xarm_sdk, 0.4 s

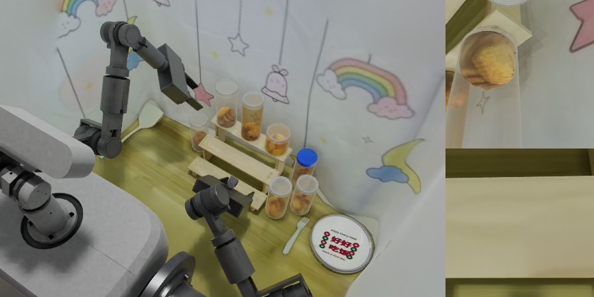R 484 -60 58, 70 -3 -71, -4 -100 0, 94. L 601 173 269, 36 -34 -87, 73 68 4, 83. Camera -69 -349 1176, 49 31 -82, 52 -85 -1
right.set_servo_cartesian([483.8, -59.8, 58.4, -179.9, -44.8, -2.5])
right.set_gripper_position(850)
left.set_servo_cartesian([601.3, 173.4, 268.6, 177.6, 29.5, 132.0])
left.set_gripper_position(748)

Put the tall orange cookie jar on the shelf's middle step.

right.set_servo_cartesian([485.6, -59.4, 61.3, -180.3, -44.4, -2.6])
left.set_servo_cartesian([609.7, 207.2, 265.1, 176.8, 28.6, 122.9])
left.set_gripper_position(751)
